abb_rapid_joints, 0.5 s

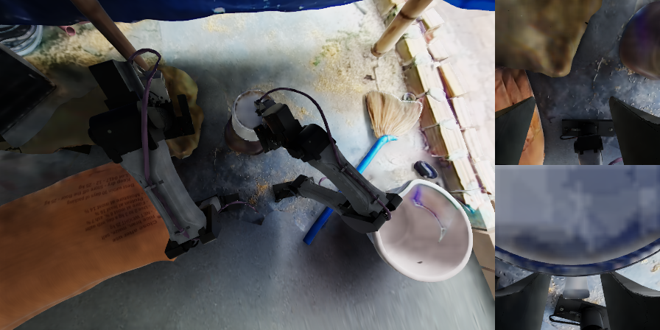R joints 32 66 66 -60 7 10, 220 -71 191, 48 16 -86, 33 -94 1, 56. L joints 11 85 111 -87 5 10, 275 236 310, 48 1 -88, 0 -100 -1, 87. Camera 65 80 784, 12 -8 -99, -21 -98 6
T_ROB_R: MoveAbsJ [31.8,66.5,66.2,-60.1,6.6,10.4], vmax, fine, tool0;
T_ROB_R: g_MoveTo 56.3;
T_ROB_L: MoveAbsJ [11.2,84.9,110.5,-86.9,4.5,10.0], vmax, fine, tool0;
T_ROB_L: g_MoveTo 87.0;

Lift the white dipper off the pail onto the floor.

T_ROB_R: MoveAbsJ [31.7,66.5,66.2,-60.1,6.3,10.2], vmax, fine, tool0;
T_ROB_R: g_MoveTo 0.0;
